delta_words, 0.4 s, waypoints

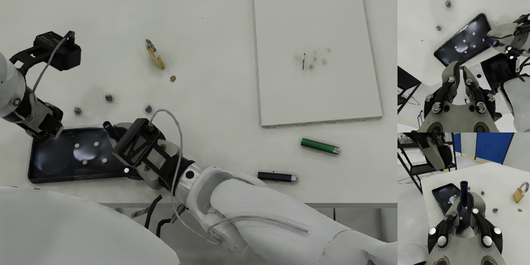R -274 793 423, -81 0 58, 58 0 81, 12. L -360 741 420, 9 99 14, 82 1 -57, 7. Camera 860, -15 87 46, 99 17 0

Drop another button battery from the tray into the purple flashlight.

R right 0 tipright 1 close 12 L right 62 up 20 away 5 tipaway 0 close 7
